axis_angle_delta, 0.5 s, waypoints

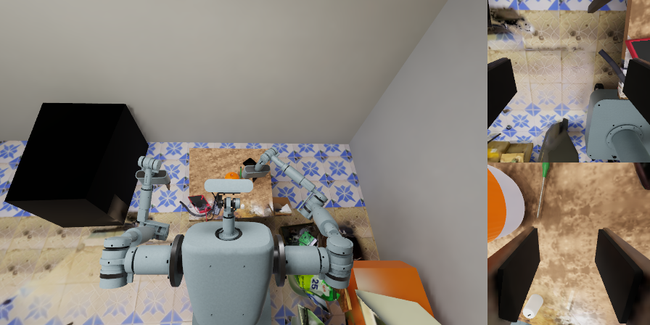R 563 -106 91, 6 22 -97, 20 -96 -20, 44. L 455 419 203, 2 0 -100, 4 -100 0, 88. Camera -134 -33 1491, 51 -2 -86, 0 -100 2

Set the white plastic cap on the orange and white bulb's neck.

right position: -15.7 4.6 -3.1; rotation: -0.79 -0.25 0.56 14.7; gripper: 4.3
left position: 0.1 0.2 0.2
